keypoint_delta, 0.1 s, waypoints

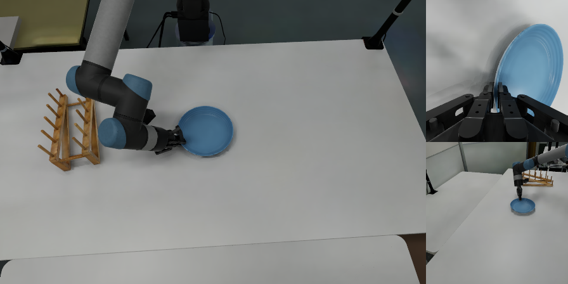R -107 836 390, 51 81 29, 70 -59 40, 5. Camera 864, 1 91 42, 100 -1 0

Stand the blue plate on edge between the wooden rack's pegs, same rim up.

R500456501504497500496503496
